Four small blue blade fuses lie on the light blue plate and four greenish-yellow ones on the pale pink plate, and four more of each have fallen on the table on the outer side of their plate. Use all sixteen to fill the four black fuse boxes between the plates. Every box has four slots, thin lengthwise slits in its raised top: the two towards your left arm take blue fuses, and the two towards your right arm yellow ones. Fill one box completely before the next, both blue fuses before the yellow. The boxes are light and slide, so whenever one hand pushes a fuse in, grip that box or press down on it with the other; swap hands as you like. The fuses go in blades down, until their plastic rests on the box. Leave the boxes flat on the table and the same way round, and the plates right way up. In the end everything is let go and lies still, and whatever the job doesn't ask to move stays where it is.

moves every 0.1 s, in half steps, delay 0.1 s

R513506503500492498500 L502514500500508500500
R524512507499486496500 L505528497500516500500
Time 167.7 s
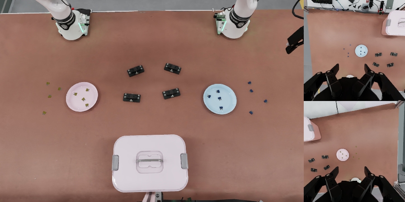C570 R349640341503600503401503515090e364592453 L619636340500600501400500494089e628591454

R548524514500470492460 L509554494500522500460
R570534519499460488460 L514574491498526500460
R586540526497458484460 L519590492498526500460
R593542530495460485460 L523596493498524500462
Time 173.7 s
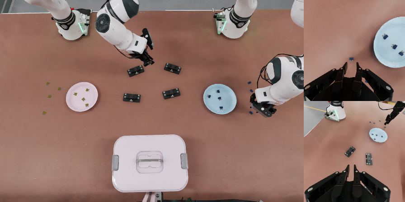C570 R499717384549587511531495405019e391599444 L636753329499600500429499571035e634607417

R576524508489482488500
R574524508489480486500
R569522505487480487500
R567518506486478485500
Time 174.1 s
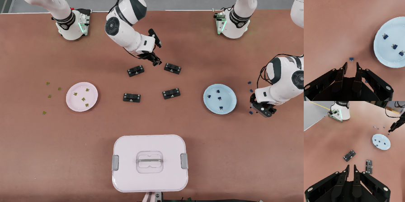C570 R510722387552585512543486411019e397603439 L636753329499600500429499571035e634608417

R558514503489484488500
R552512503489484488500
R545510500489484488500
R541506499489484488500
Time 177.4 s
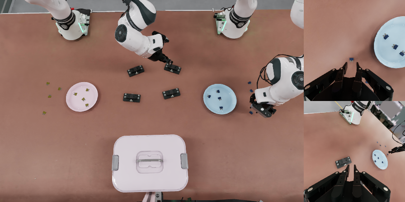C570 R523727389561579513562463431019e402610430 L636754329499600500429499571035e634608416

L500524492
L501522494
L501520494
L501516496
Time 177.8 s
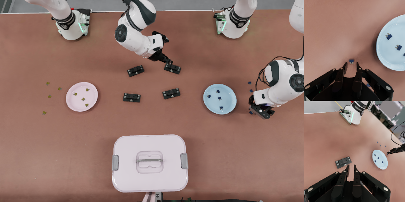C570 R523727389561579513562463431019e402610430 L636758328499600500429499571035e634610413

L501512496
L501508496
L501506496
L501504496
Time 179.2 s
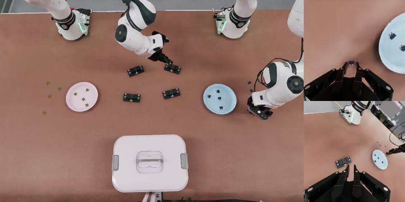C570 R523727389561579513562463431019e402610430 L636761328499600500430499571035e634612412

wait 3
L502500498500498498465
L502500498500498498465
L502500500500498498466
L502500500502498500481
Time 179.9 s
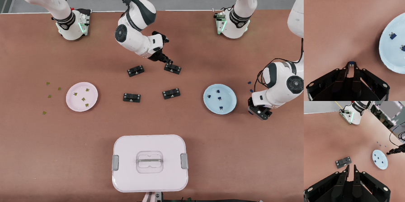C570 R523727389561579513562463431019e402610430 L636761328499600500430499571016e634612411

L500500500502498500484
L500500500502498500484
L500500502502498500484
hold
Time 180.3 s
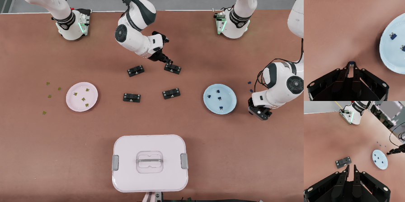C570 R523727389561579513562463431019e402610430 L636761327499600500430499571016e634612411

hold
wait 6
L499488504
L495476505
L486454509505508503490
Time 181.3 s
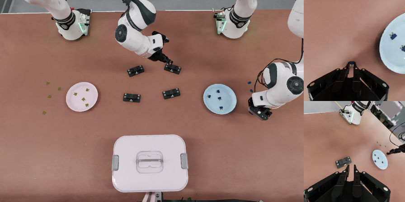C570 R523727389561579513562463431019e402610430 L636761328499600501429499571016e634612412

L474432514508518508490
L448412526512530516490
L426400535515540523490
L412410544514540528490
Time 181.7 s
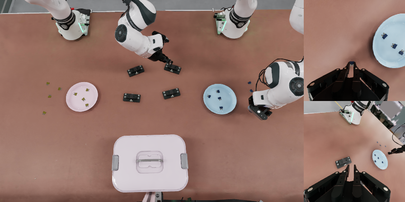C570 R523727389561579513562463431019e402610430 L633755329497600507435493576016e634610414

L406422548513538530490
L412440544510532526490
L412452546510532526490
L408458547510532528490
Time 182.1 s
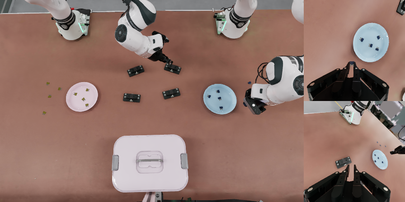C570 R523727389561579513562463431019e402610430 L621745335489598516451480585016e634606419

L410462545509530529490
L409462543507530531490
L407462543507530531490
L411464542507528531490
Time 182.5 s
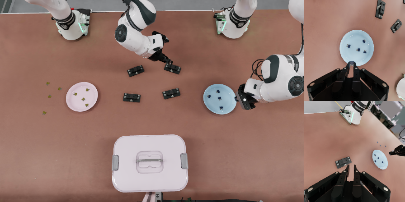C570 R523727389561579513562463431019e402610430 L609742341482595525466470589016e632605420

L407464543505528532490
L405466544505530532490
L409468543505528532490
L407470543504528534490
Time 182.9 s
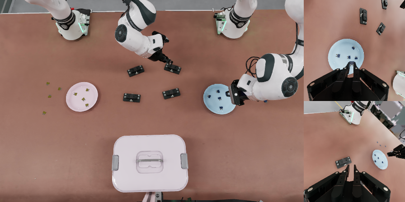C570 R523727389561579513562463431019e402610430 L596739348475591532482463591016e631605421

L405472544504528536490
L409474541504526534490
L405478542504526536490
L403482542504524538490
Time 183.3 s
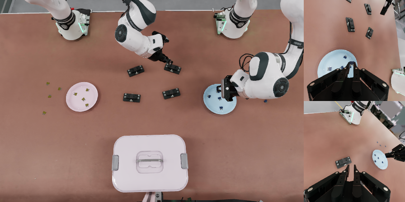C570 R523727389561579513562463431019e402610430 L583736355468586540502458591016e630605420

L404486540504524538490
L402490540502524538490
L400490539503524540490
L404490536503522540490
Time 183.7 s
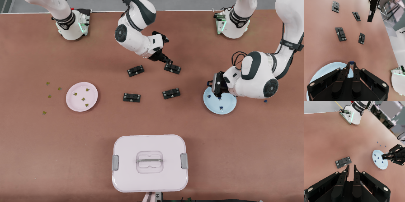C570 R523727389561579513562463431019e402610430 L572735361463581546517457589016e629605419

L402488536503522540490
L400488537503520542490
L404488536503520540490
L402490538501518543490
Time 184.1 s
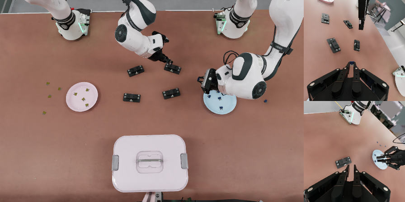C570 R523727389561579513562463431019e402610430 L559735367457574552533459585016e628608416

L400490539502518545490
L404490538501518543490
L402490538502516545490
L400490537500516545490
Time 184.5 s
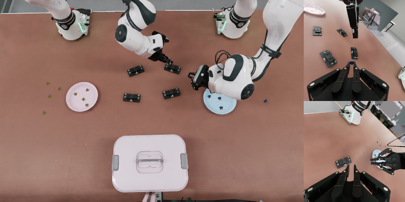C570 R523727389561579513562463431019e402610430 L546735375452565559550465579016e628611412

L405490534499514543490
L410492530499514543490
L420492526499512543490
L429494520499510541490
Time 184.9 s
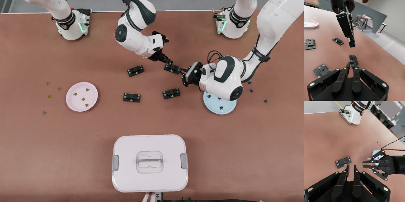C570 R523727389561579513562463431019e402610430 L535735381448556565562473574016e628616407

L441492513500506535490
L449490509500504535490
L455488508500504535490
L459486509499504533490
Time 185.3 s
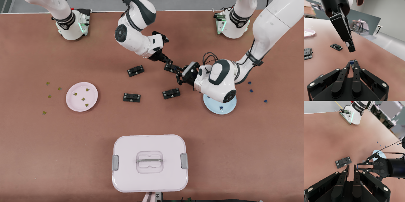C570 R523727389561579513562463431019e402610430 L529736384445549568569481570016e628620403

L461484509499502533490
L463482508499502531490
L465482508499502533490
L465482508499502533490
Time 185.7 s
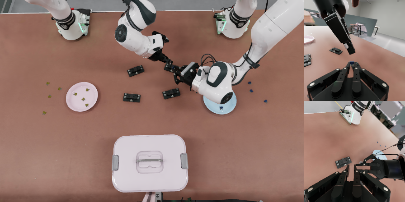C570 R523727389561579513562463431019e402610430 L527737386443544569573488567016e629624401

L470482505500500527490
L474480502501498522490
L477478499502496516490
L481478496501496514490
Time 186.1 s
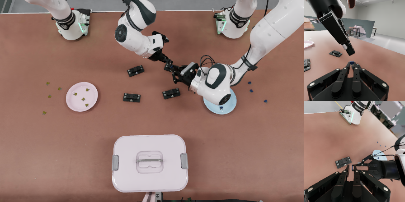C570 R523727389561579513562463431019e402610430 L525737387442540571575493566016e629626399

L481478496501496512490
L483478498501494512490
L483480498501494512490
L484480500501494512490
L484480500501496512490
L484480500501496512490
L484480500501496512490
L484480500499496513490
L484480500499496513490
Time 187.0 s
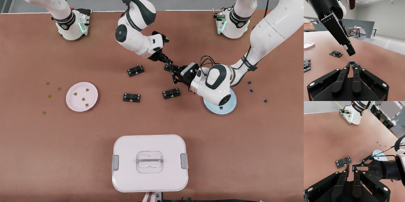C570 R523727389561579513562463431019e402610430 L525736386441540571575493566016e629627399

L485484499500496510490
L488488501500496508490
L488488501500496508490
L490488500500496508490
L490488500500496508490
L490488500500496508490
L490488500500496508490
L488488503500496508490
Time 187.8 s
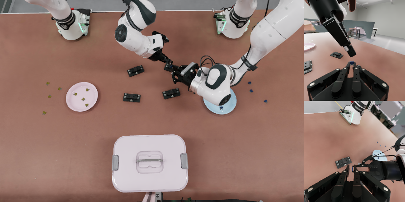C570 R523727389561579513562463431019e402610430 L524735386440538570575495567016e630627399

L493492504499498506490
L497498505
L499500504
L499500504
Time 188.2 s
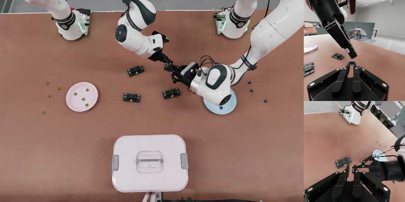C570 R523727389561579513562463431019e402610430 L523734386439537570574497567016e630627398

L499500504
L499500504
hold
hold
hold
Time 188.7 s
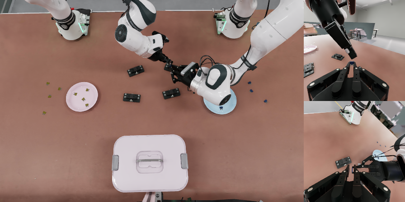C570 R523727389561579513562463431019e402610430 L523734386438536570574497567016e630627398

hold
hold
hold
hold
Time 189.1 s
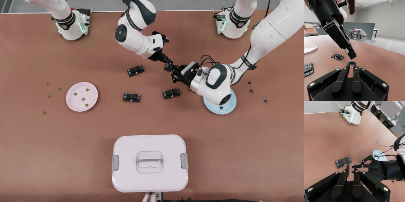C570 R523727389561579513562463431019e402610430 L523734387438536570574497567016e631627398

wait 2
R502506498
R501512496
R503518493
R503518493
R506520492
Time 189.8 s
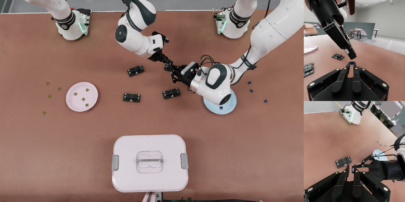C570 R523728389560579513562463431019e402610429 L523734386438536570574497567016e631627398

R508520490
R510516490
R512512489
R512508491
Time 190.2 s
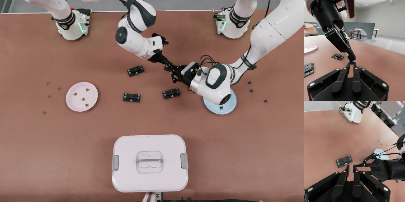C570 R522730389560579512562464431019e403611428 L523734386438536570574497567016e631627398

R514502491
R514500491
R514500491
R514500491
R514500491
R512502491
